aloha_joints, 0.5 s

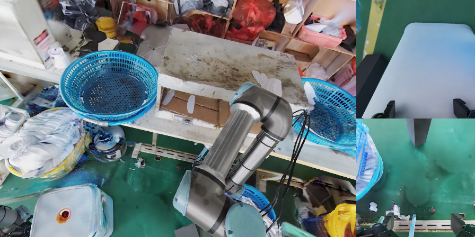R joints 38 -9 132 -213 -90 -22, 293 -470 590, 0 -1 -100, 50 86 -1, 87. L joints 121 17 72 -146 -117 135, 305 504 351, -18 -65 -74, 98 -13 -12, 88. Camera 62 -60 1703, 48 -29 -83, -33 -93 13
[2.113, 0.297, 1.261, -2.546, -2.050, 2.350, 1.00, 0.663, -0.158, 2.296, -3.716, -1.577, -0.380, 1.00]

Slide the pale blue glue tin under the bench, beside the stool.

[2.099, 0.312, 1.288, -2.522, -2.123, 2.325, 1.00, 0.663, -0.158, 2.296, -3.716, -1.577, -0.380, 1.00]
